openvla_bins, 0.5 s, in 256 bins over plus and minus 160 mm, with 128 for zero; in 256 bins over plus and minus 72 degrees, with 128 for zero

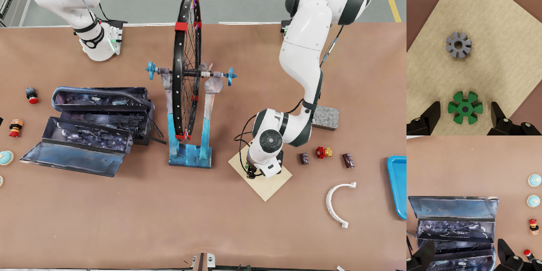R -583 -38 649, 5 38 93, -99 -11 10, 88. L 207 131 1061, 1 33 94, -23 92 -32, 72. Camera 1062, -1 -33 -94

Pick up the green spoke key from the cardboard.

128 128 128 128 128 128 255 128 128 128 128 128 129 47
